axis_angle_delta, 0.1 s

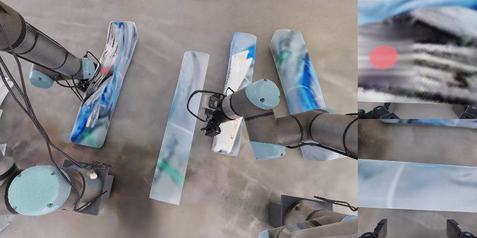R 310 -15 184, 1 38 -92, 100 -2 0, 88. L 468 524 6, -3 -38 -93, -100 5 1, 87. Camera 80 34 937, 27 6 -96, 15 -99 -2

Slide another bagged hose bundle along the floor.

right position: 0.0 0.0 0.0; gripper: 8.8
left position: 0.1 -3.1 0.2; rotation: -0.69 -0.16 -0.70 0.6; gripper: 8.8
